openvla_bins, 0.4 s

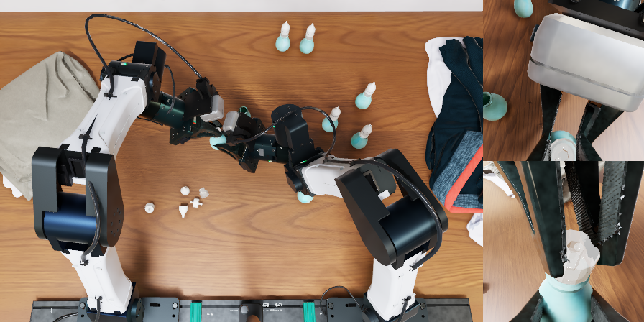R -46 -44 883, -89 -14 43, 30 -90 31, 26. L -52 -65 835, 76 27 58, -1 91 -41, 18. Camera 908, 1 -33 -94

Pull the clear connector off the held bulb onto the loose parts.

130 130 133 125 132 130 43 127 123 117 131 126 130 12
